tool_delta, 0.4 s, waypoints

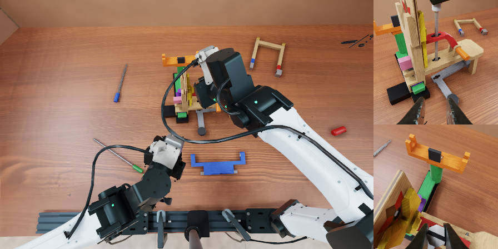R 46 561 309, -32 71 63, 89 0 46, 15. L -26 597 154, 39 35 85, 91 2 -42, 21. Camera 787, 0 95 31, 100 0 0

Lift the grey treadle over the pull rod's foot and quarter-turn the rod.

R485500516500500500485 L500500500500500500501
